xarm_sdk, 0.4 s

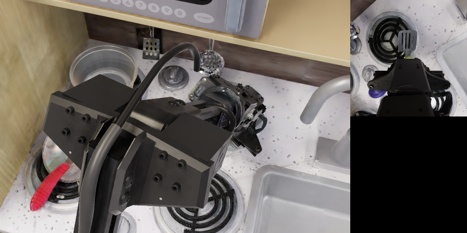R 382 -85 60, 36 1 -93, -53 -82 -21, 19. Camera 3 -97 648, 54 14 -83, 25 -97 0
arm.set_servo_cartesian([382.2, -85.5, 59.5, -167.1, -16.9, -37.0])
arm.set_gripper_position(283)

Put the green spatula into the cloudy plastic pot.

arm.set_servo_cartesian([384.3, -77.1, 65.2, -167.2, -18.4, -33.7])
arm.set_gripper_position(49)
